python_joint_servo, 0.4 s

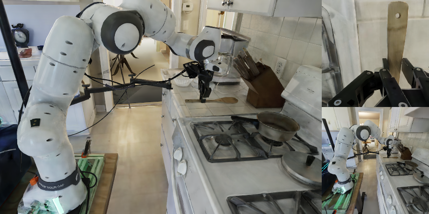R joints 21 26 17 -92 -7 120 37, 560 401 67, 0 5 -100, -8 100 5, 23. Camera 322 -496 509, 3 88 -48, 100 -2 1
arm.servo_j([0.360, 0.458, 0.300, -1.604, -0.116, 2.089, 0.645])
arm.gripper.move(0.023)

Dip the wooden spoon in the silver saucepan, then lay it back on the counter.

arm.servo_j([0.388, 0.478, 0.280, -1.661, -0.183, 2.160, 0.659])
arm.gripper.move(0.000)
